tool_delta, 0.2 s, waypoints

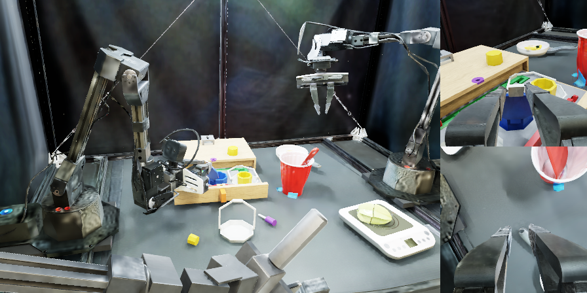R 315 299 996, -1 85 -53, -96 13 23, 14. L -36 418 859, 60 -7 80, 80 3 -60, 15. Camera 525, 0 39 92, 100 -1 0

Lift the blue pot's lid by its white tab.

R500500500500500500501 L501502502500503497485
